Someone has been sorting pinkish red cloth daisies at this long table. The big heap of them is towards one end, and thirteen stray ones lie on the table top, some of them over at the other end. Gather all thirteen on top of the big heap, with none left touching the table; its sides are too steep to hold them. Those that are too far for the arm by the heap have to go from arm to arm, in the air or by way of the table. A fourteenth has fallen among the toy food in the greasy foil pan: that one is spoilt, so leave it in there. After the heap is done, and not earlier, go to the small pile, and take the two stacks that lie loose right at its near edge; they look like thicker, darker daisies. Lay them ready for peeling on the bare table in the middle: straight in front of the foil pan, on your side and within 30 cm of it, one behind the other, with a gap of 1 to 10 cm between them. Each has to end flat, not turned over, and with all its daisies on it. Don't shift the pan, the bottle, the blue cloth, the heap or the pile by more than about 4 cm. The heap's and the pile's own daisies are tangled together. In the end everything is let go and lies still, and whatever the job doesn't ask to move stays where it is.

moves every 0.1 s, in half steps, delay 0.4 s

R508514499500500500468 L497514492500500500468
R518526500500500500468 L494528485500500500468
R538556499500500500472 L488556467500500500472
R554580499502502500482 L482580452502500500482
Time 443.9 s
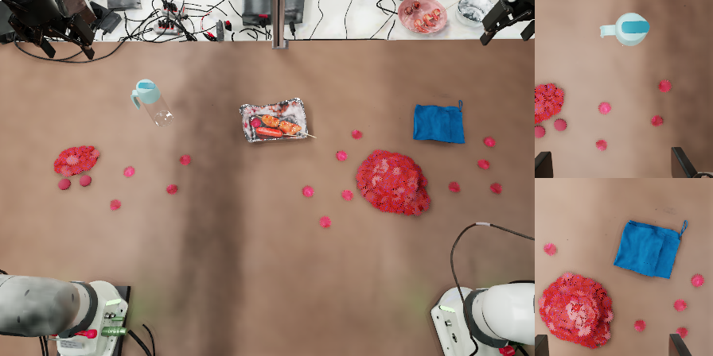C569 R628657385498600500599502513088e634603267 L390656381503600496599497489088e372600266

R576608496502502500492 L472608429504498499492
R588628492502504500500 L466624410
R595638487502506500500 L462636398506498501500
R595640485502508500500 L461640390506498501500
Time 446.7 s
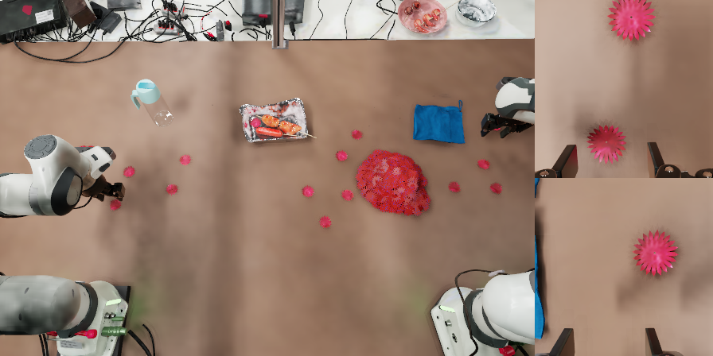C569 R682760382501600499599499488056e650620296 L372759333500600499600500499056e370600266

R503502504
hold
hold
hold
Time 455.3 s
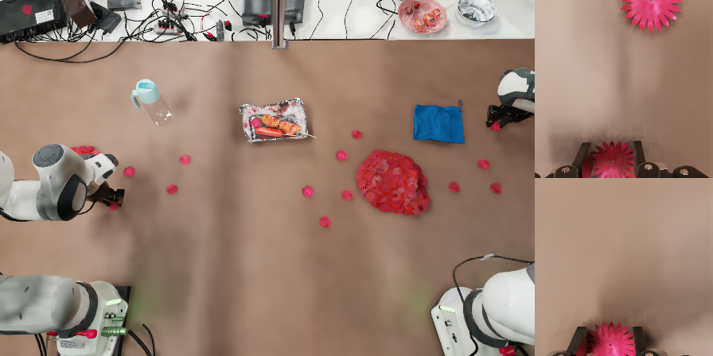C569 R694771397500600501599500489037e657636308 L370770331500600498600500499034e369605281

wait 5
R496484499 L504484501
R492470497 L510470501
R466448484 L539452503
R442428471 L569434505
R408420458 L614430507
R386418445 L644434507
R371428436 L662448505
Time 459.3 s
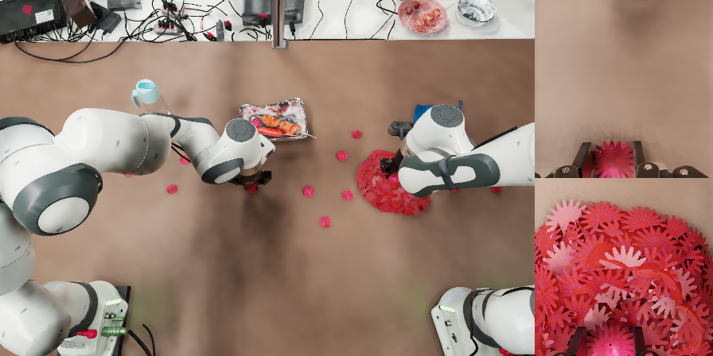C569 R597761347499600499600501491037e625607277 L482770344501600496600499499034e408626299

R494492513 L499492496
R497494510 L497492496
R501496504 L496494499
L494494499
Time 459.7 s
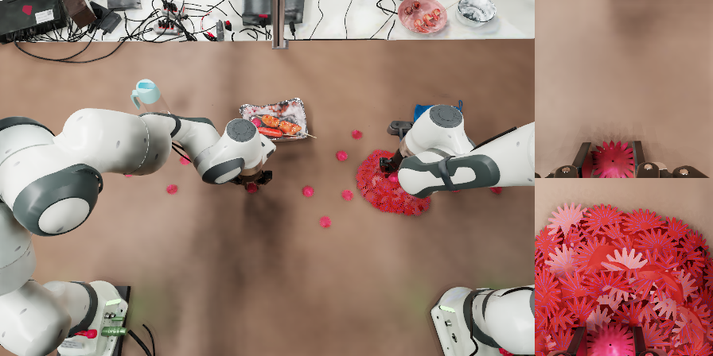C569 R596760348499600500599501490037e625607277 L483770344501600497600499499034e408626298

R504500497 L496494499
R503500496 L496496499
R501500496 L498494498
R501500496 L498496498
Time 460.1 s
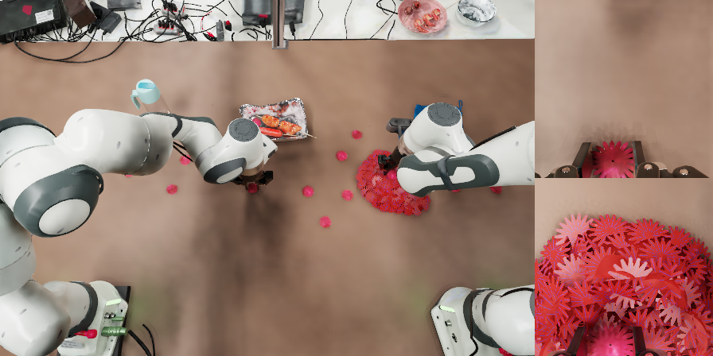C569 R595759350499600501599501489037e625607277 L483769344500600496600500499034e408626298

L498496498
L497498496
L497500496
L497502496
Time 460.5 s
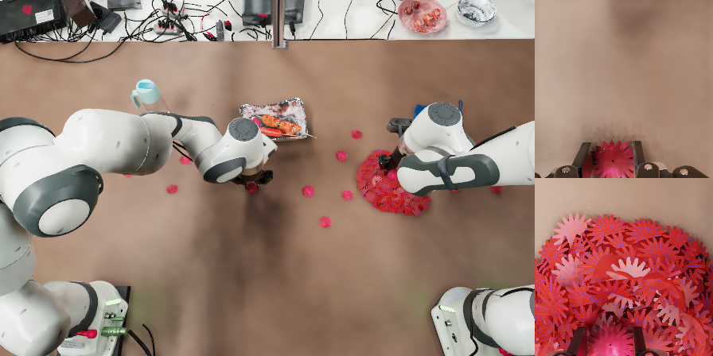C569 R596760350500600501599500489037e625607277 L483769344500600496600500499034e408625298

L497502496
hold
hold
hold
hold
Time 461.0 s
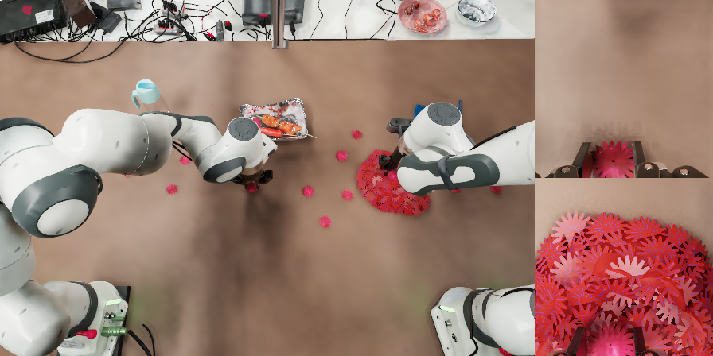C569 R596760350500600500599500489037e625607277 L483769344499600496600500499034e408625298

hold
R500498500500500500517 L502498500500500498520
R500498500500500500517 L502498500500500498520
R494484499500500500517 L496484501500500500520
R488470500500500500510 L490472501500500500513
R455460496 L458460506
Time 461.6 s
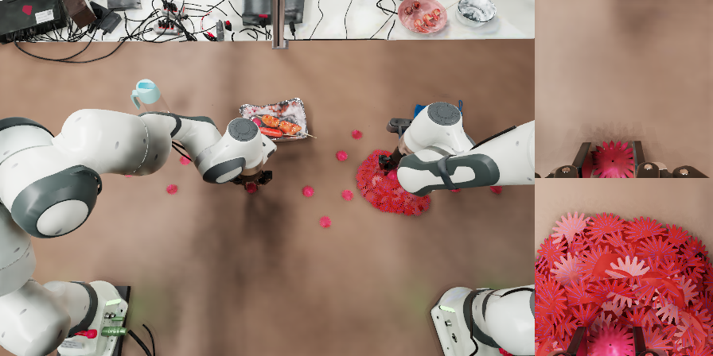C569 R596760350500600500599500489037e625607277 L483769343499600496600501499034e408625298

R425452494500498500500 L427450510
R382462489500496500522 L383456514498502500523
R351476485500492502522 L351464516498502500523
R333494486500488502519 L335476516498504498519
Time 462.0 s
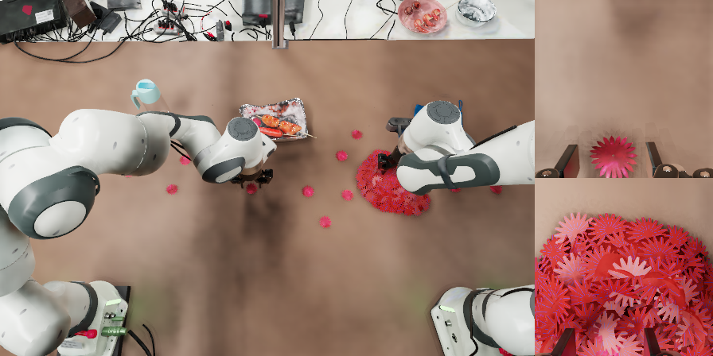C569 R595758350500600500599500489054e624607277 L482767344500600497600500499054e407623297

R325512489498486500509 L333486516499504496509
R324526493498484500500 L337492516501504494500
R320536500496484501500 L341496515501504494500
R319540502496482501500 L345496517503506496500
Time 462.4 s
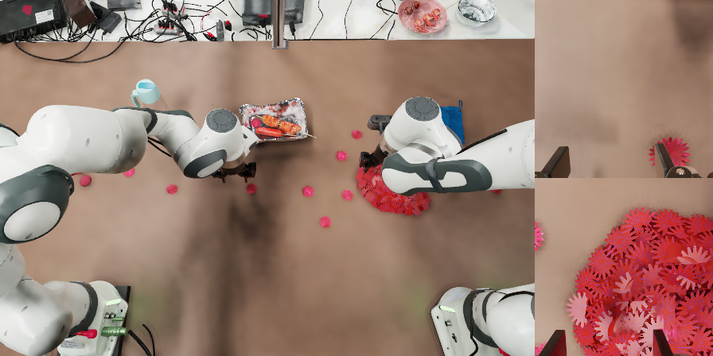C569 R578752348500600501600500494071e621606274 L467762347498600497600502500071e400617294

R317540504496482501500 L347494518503506496500
R315540504498480500500 L349492520503506496500
R313540503498480500500 L350492522505506495500
R311540503498482498500 L348494524505506495500
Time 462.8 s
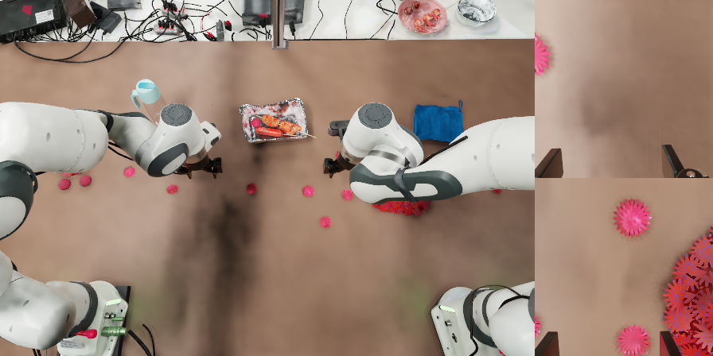C569 R552752345500600501600500505076e613610278 L440761350498600497600502501076e389611290

R311540503496484499500 L348494526505506495500
R319546506496486501500 L354500525505506495500
R327552507496490501500 L358504527505506495500
R352562510498494500500 L378514524503506496500
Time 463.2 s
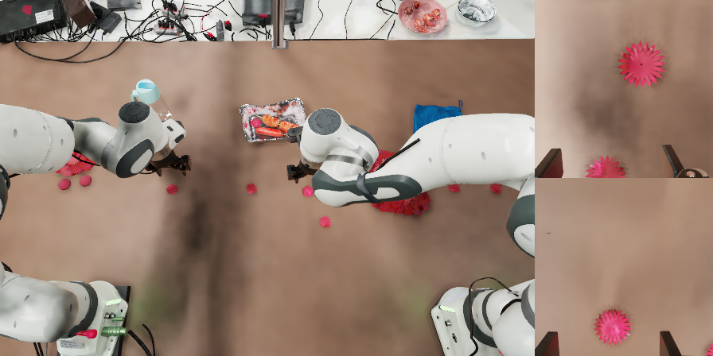C569 R525754343500600501598500518076e602618285 L416761353498600497600502501076e381608287

R370568511498496500500 L394524524503506496500
R401572511 L426534522504506497500
R427574514 L450544521502506498500
R453566514 L476548519502506498500
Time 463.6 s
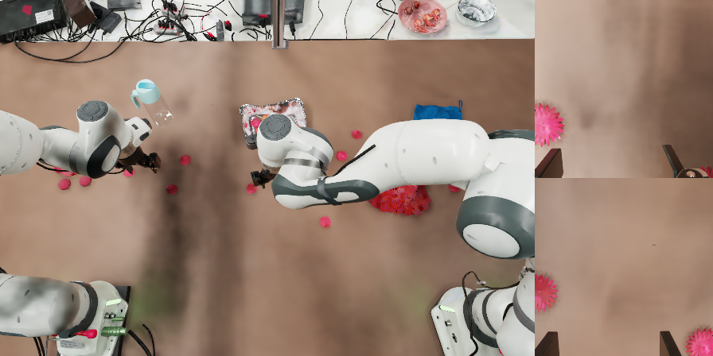C569 R497757341500600501596499528076e588631290 L389762356499600498600501501076e374607286

R472558516 L490548519502506498500
R484544514 L497540521502508498500
R489534511 L499532522502508498500
R493526509 L499524524502508498500
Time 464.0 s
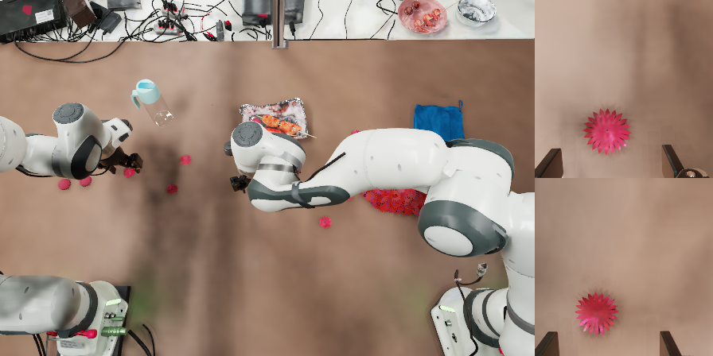C569 R486764341500600500595500530076e581642292 L379765357499600499600501501076e371607288

R495520507 L497518525502508498500
R497518504 L497514525502506500500
R497518504 L497512525502506500500
R496518503 L499512524502506500500
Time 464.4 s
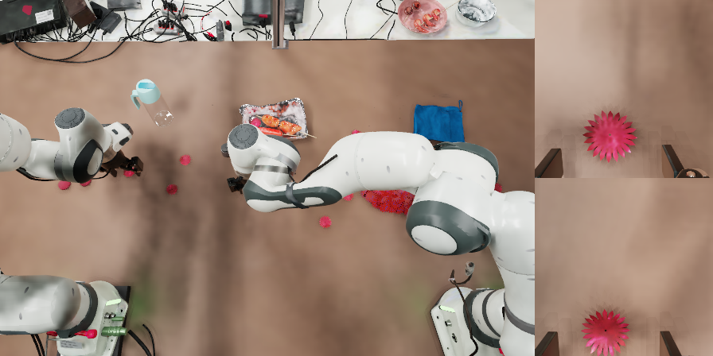C569 R484769342500600500595500530076e578647294 L378769356500600499600500501076e371609291

R498514502 L499512524502506500500
R498508502 L499512520502506500500
L498512514
L497508508
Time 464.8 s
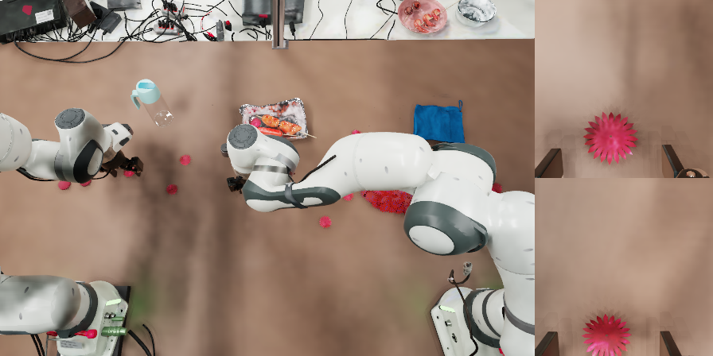C569 R483770343500600500596500529076e578648294 L378769356500600499600500501076e371610292

R500496500 L498504502
hold
L500496498
L502496498
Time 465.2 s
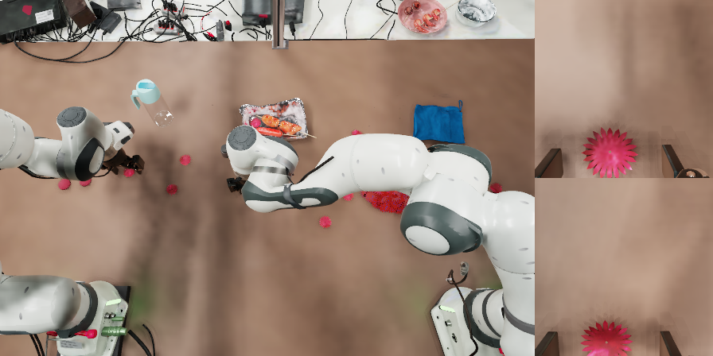C569 R483771343501600500596500528076e577649294 L378771359500600500600500499076e370611294

L502496498
L502496498
L502496498
L502496498
L502496498
L502496498
R502498498500500500460 L502494498500500500460
R502498498500500500460 L502492498500500500460
R502498498500500500460 L502492498500500500460
R502498498500500500460 L501494496500500500460
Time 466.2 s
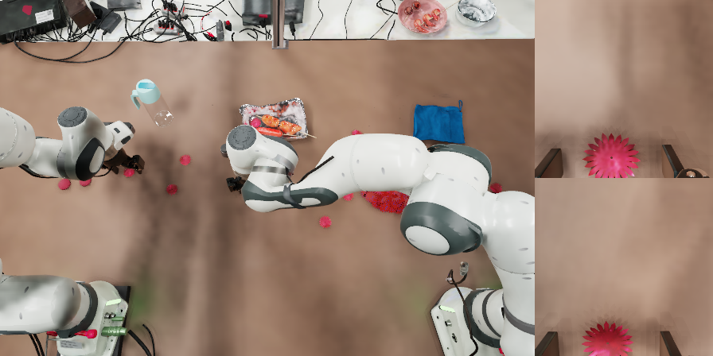C569 R483771343500600500596500528076e577649294 L378771359500600500600500498076e370611295

R502498498500500500460 L499496494498500500460
R502498498500500500460 L499498492498500498460
R508484499500500500464 L505486491498500498462
R512470500500500500464 L509470491498500498463
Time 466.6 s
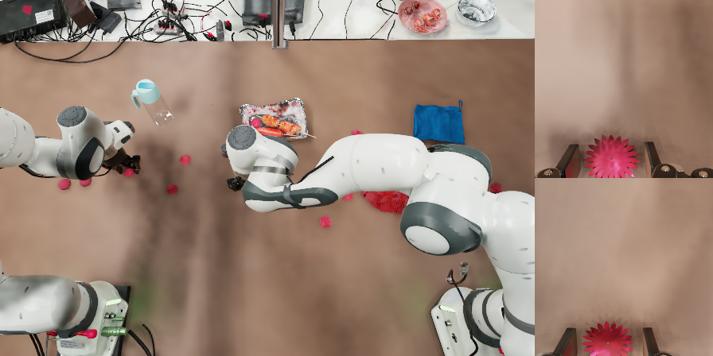C569 R483771343500600500596500528042e577649294 L378771360500600501600500498042e370611295

R539448505500500500465 L539452489498500500463
R568434509 L565438485
R613432513 L610442479
R645438515 L646450475496494501490
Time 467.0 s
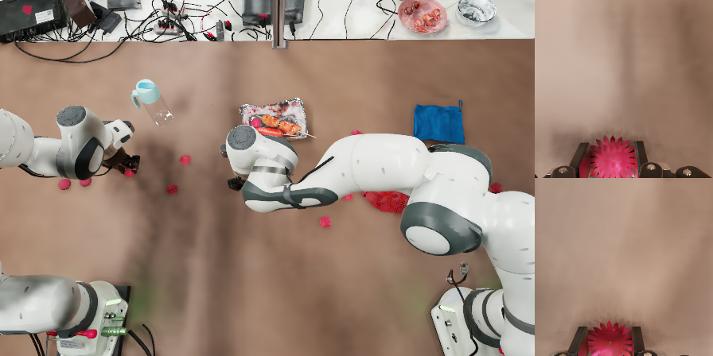C569 R483770343500600500596500528035e578647294 L379770360500600501600500498037e371610293

R667450512 L674466471496494499490
R674462507497496504490 L684480470496492499490
R676468503495496505490 L686490475496492499490
R671470499495494505490 L685496481496492501490
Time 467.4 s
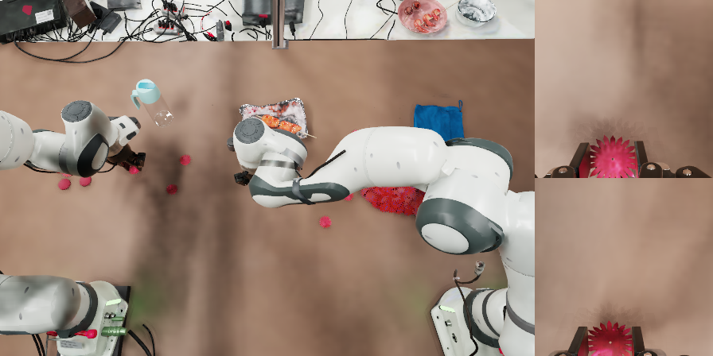C569 R491763346502600501596498527035e583640293 L387763360500600501600500495037e373608289

R667470498497494506490 L686502485496492501490
R662468501497494506490 L686508489494492503490
R660468501497494506490 L686514491494492503490
R656466506499494506490 L689518495494494503490
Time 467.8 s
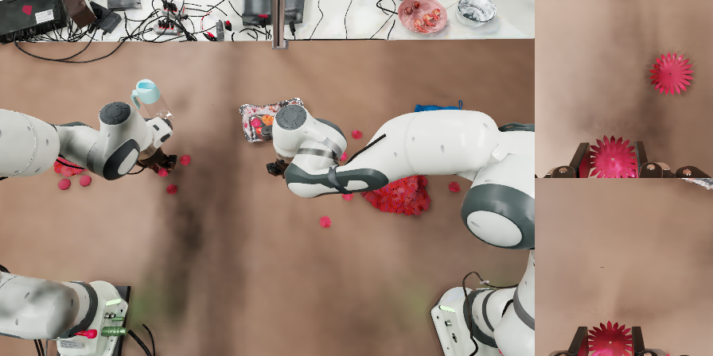C569 R517759351503600501597497525035e596627292 L414759355501600502600499495037e380607285

R654466508499494508490 L689520495494494503490
R653466510501494508490 L691522495496494503490
R653468514501494508490 L677530497496494503490
R651468516503494506490 L665536498497492504490
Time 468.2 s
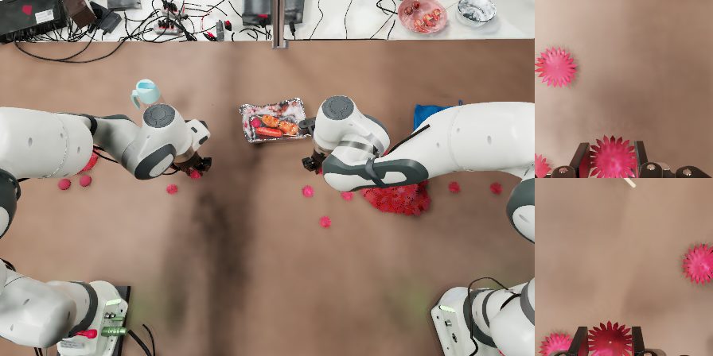C569 R543756353503600499597497525035e608617288 L441757352501600502600499496037e388609287

R644476519503494506490 L635548500495492505490
R636486520503492506490 L613558503497494504490
R610504520503492506490 L580562508497494504490
R587518519503492506490 L556564509497494504490
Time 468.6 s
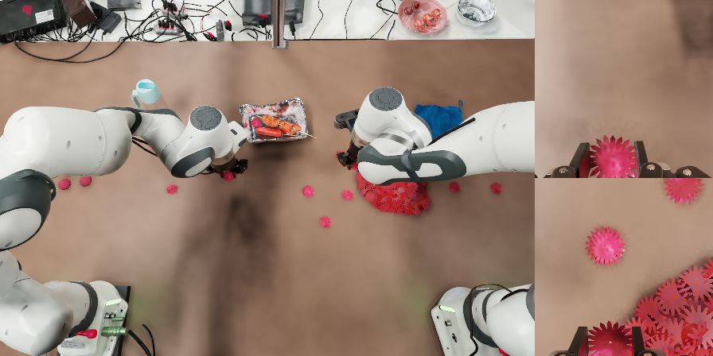C569 R568753355503600498597498525035e618611282 L468757349502600502600498495037e398615291

R550526515503494508490 L534558510497494504490
R522530515503494508490 L522552511499494506490
R502526516503494506490 L513542510501494506490
R492522517503494506490 L511534507501494504490
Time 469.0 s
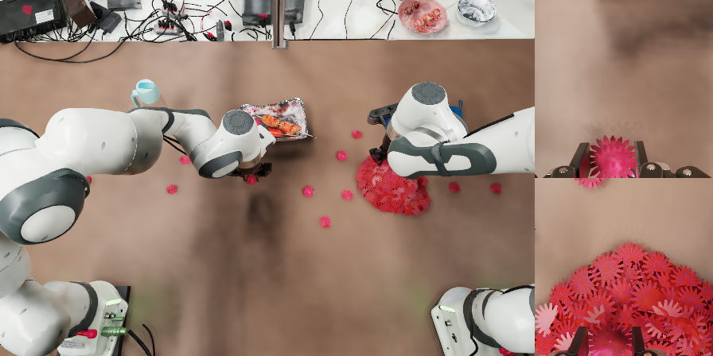C569 R592753357503600498597498525035e625608279 L485762348502600500600498496037e406622296

R488516520503494506490 L511528505501494504490
R489510522503494506490 L509522505501494504490
R491506521503494504490 L509520505501494504490
R491504523503494504490 L508520503501496504490
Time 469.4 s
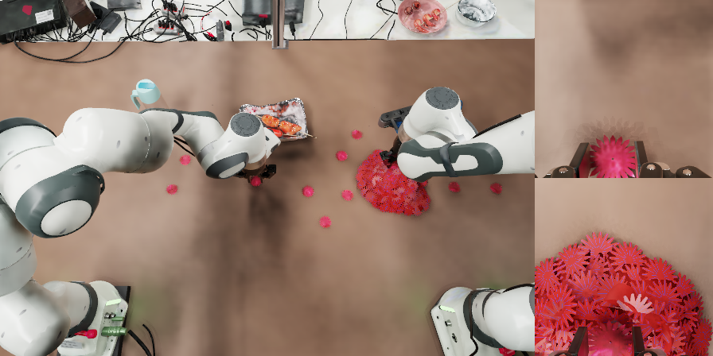C569 R597757356502600499597498525035e626608280 L486767348502600500600498496037e409626298

R491504523503494504490 L508520503
R491504523503494504490 L506520501
R491504521503494504490 L504514501
R492504517 L502508502
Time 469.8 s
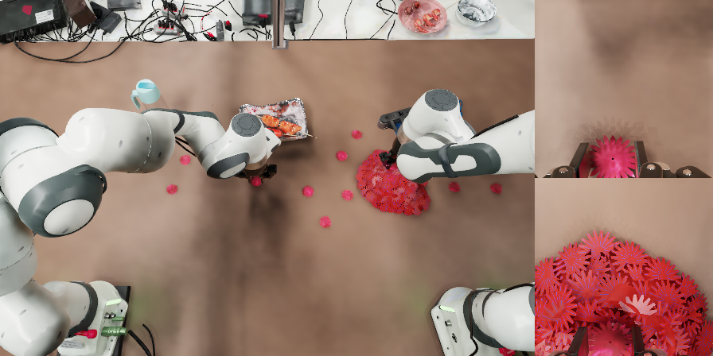C569 R597758356502600499597499525035e626608280 L486767349501600500600499497037e410627298

R494502513
R497500508 L498496502
R499500504 L496496501
L496498499
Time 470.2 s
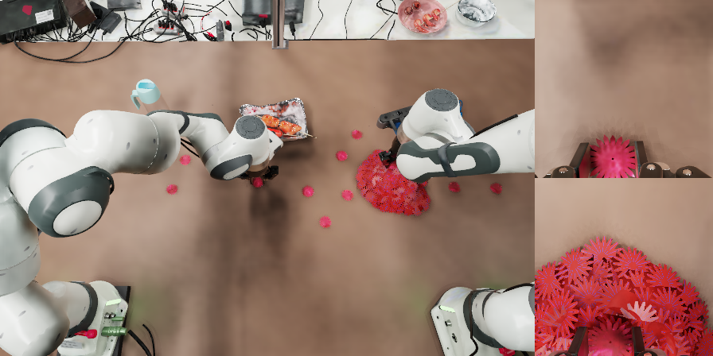C569 R596758358501600500596499528035e626609281 L488770349500600500600500498037e412628299

L497498496
R499498496 L497498496
R499498496 L497498496
R499498496 L497498496
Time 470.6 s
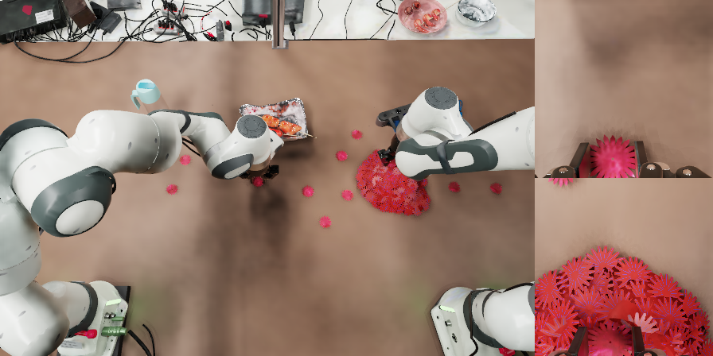C569 R596758359500600500596500528035e626609282 L488770349500600500600500499037e412629299

R499498496 L497498496
R499498496 L497498496
R499498496 L497498496
R499498496 L497498496
R499498496 L497498496
L498496498
R502498498 L500496498
R502498498 L500496498
R502498498 L500496498500500500517
R502498498 L500494498500500500517
R502498498 L494480499500500500517
R502498498 L488468498500500500510
L455456496
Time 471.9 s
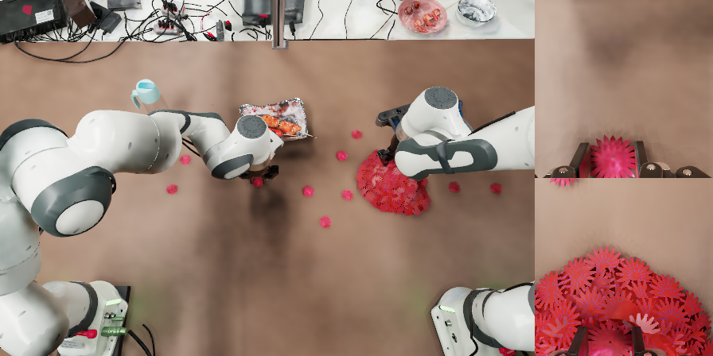C569 R595758359500600500596500528035e626610283 L487770349499600500600501498037e412629299

L425448494
L380454490498502498522
L349462486498506498522
L326474481497510496519
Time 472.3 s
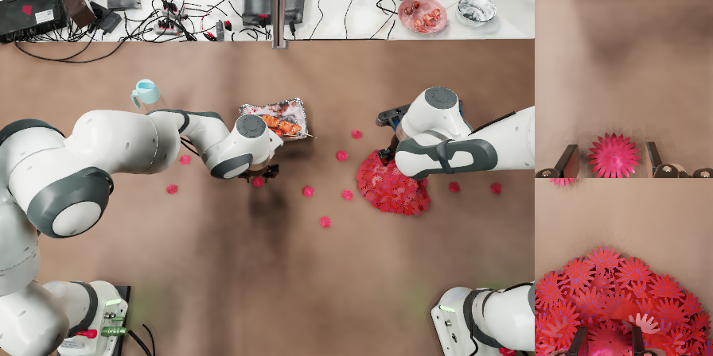C569 R595758359500600500596500528035e626610283 L487768349499600500600501498054e410627298

L319482478499510494509
L321488473499510492500
L325488473499510492500
L335492475499510492500
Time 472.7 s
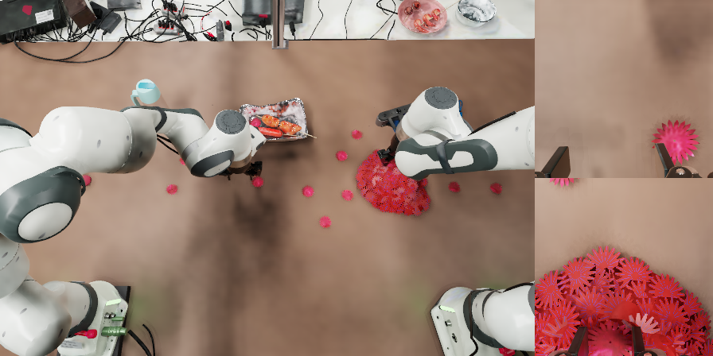C569 R595758359500600500596500528035e626610283 L470763349497600500600503497071e403619294

L348494482501510492500
L373504487503508492500
L392514492503506492500
L425524498503502492500
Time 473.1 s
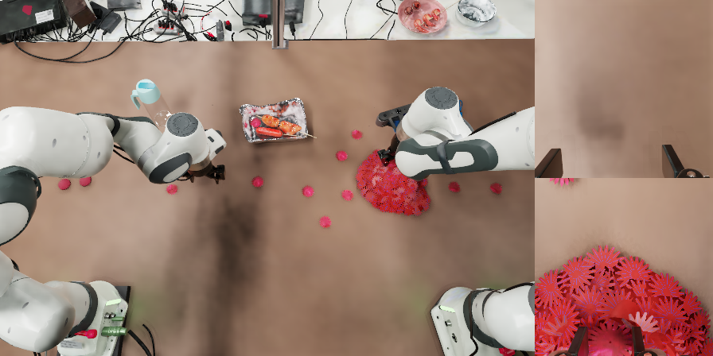C569 R595758359500600500596500528035e626609282 L442763346496600499600504493076e391611289

L448530505503502492500
L475530509503502494500
L492530515503502494500
L502526518503502494500
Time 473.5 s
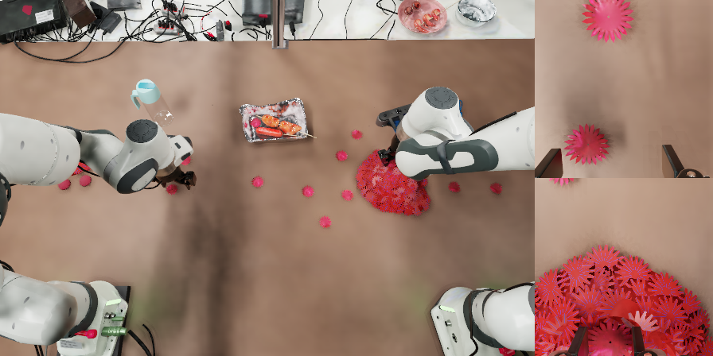C569 R595758359500600500596500528035e626609282 L421765343497600498599503489076e384607285

L507524521503502496500
L507518523503502496500
L507514523503504496500
L509510523503504496500
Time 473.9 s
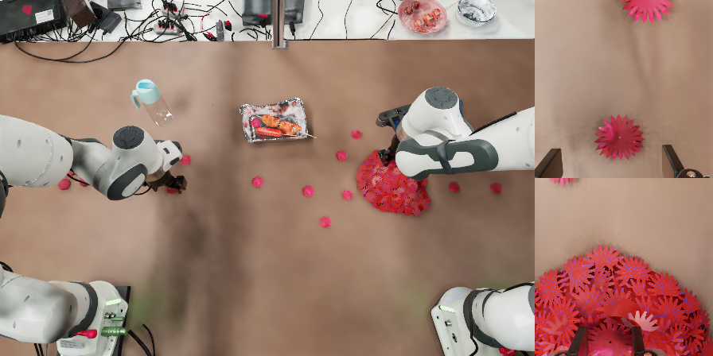C569 R595758359500600500596500528035e626609282 L415768341498600498599502490076e382608286

L509510523503504496500
L509508525504502497500
L509508525504502497500
L509508521
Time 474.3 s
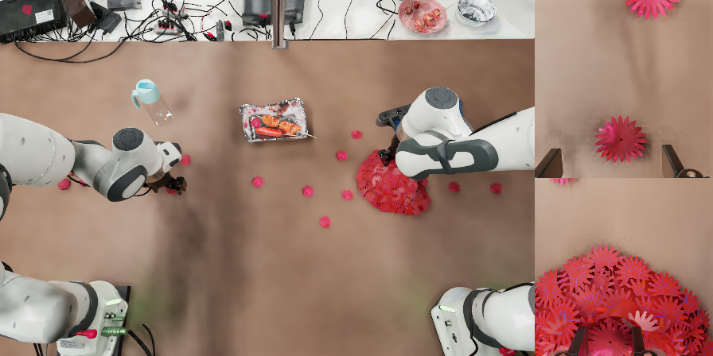C569 R595758359500600500596500528035e626609282 L414769340498600498599501490076e382608287

L508508517
L507506509
L505504505
hold
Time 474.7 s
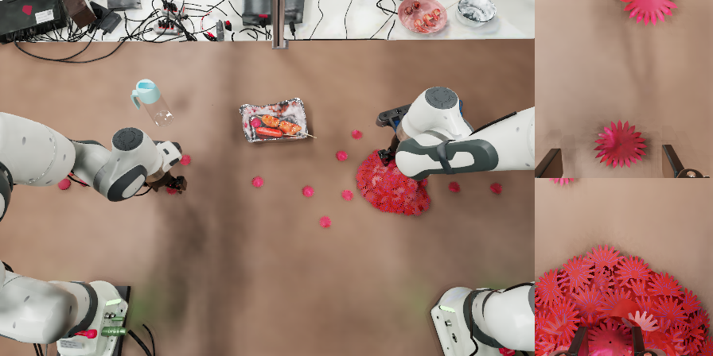C569 R595758359500600500596500528035e626609282 L415770342499600499599501490076e383609288

hold
L498496498
L498496498
L498496498
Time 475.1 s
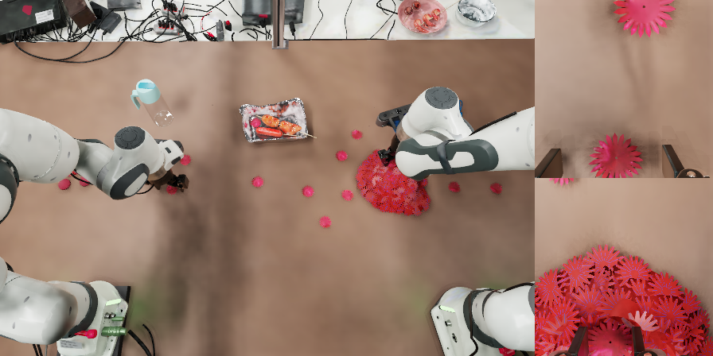C569 R595758359500600500596500528035e626609282 L416771344500600499599500489076e383610290

L498496498
L498496498
L498496498
L498496498
L498496498
L498496498500500500460
L498496498500500500460
L498496498500500500460
L498496498500500500460
L497496496500500500460
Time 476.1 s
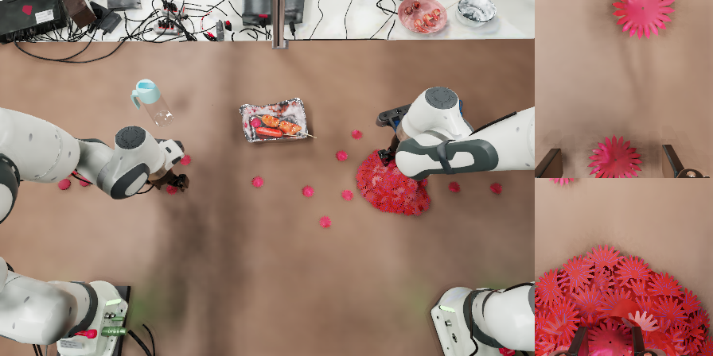C569 R595758359500600500596500528035e626609282 L416771344500600499599500489072e383610290

L497498494500500500460
L499482492500500500466
L505468489498500500466
L535450489498500500466
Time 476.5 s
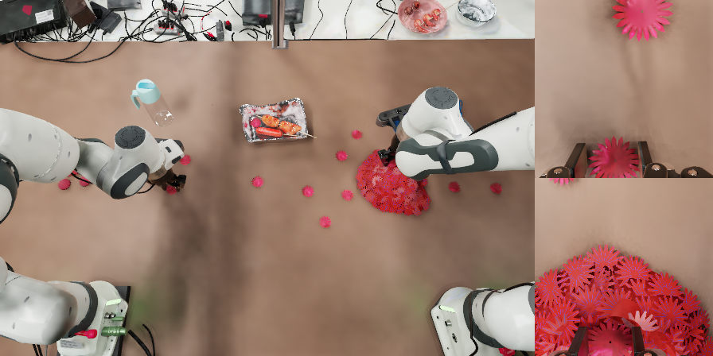C569 R595758359500600500596500528035e626609282 L416770344500600500599500489035e383610290

L564438483
L606442480
L640452477
L664472474496494499490
